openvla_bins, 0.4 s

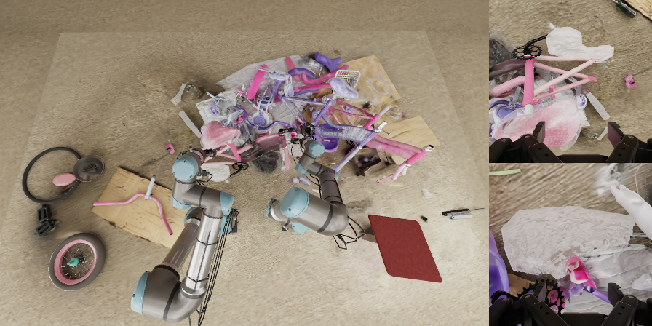R 384 -164 1199, 1 -30 95, -100 -3 0, 87. L -210 -61 857, -5 -27 96, -100 6 -4, 87. Camera 1248, 2 -25 -97

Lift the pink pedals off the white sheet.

124 130 146 132 129 131 254 128 128 128 128 128 128 253
